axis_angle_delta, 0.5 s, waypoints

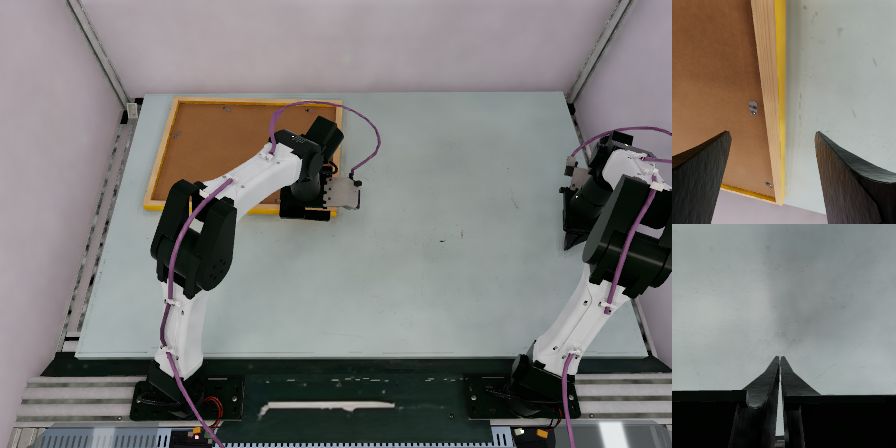R 313 -457 28, 5 -1 -100, -19 -98 0, 0. L 396 126 66, 24 1 -97, -97 5 -24, 62. Camera -175 19 946, 50 1 -86, 0 -100 -1

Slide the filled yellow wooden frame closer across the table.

right position: 0.1 0.0 -0.1; rotation: 0.37 -0.75 0.54 0.3
left position: -0.5 -0.4 0.4; rotation: -0.33 0.95 0.01 1.4; gripper: 6.2
